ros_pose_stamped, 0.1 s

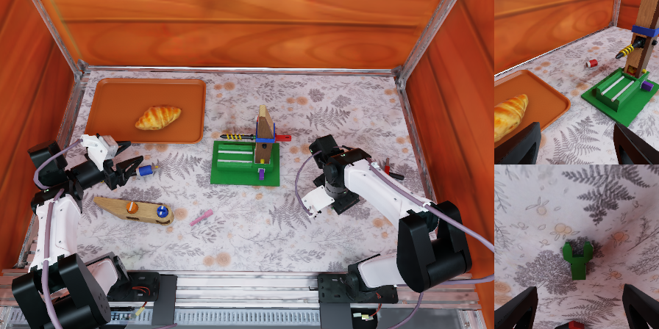R 236 -263 71, 15 -22 -97, 84 54 1, 65. L 287 268 211, 66 -71 -24, -74 -67 -1, 51. Camera -146 5 957, 48 -2 -88, 0 -100 3
right_pose: {position: {x: 0.2363, y: -0.2625, z: 0.0711}, orientation: {x: 0.478, y: 0.868, z: -0.060, w: 0.117}}
right_gripper: {position: 0.0649}
left_pose: {position: {x: 0.2869, y: 0.2684, z: 0.2111}, orientation: {x: 0.720, y: -0.323, z: 0.565, w: 0.243}}
left_gripper: {position: 0.0513}

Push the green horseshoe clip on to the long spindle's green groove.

right_pose: {position: {x: 0.2374, y: -0.2636, z: 0.0656}, orientation: {x: 0.476, y: 0.870, z: -0.060, w: 0.116}}
right_gripper: {position: 0.0660}
left_pose: {position: {x: 0.2870, y: 0.2685, z: 0.2114}, orientation: {x: 0.719, y: -0.323, z: 0.565, w: 0.243}}
left_gripper: {position: 0.0516}
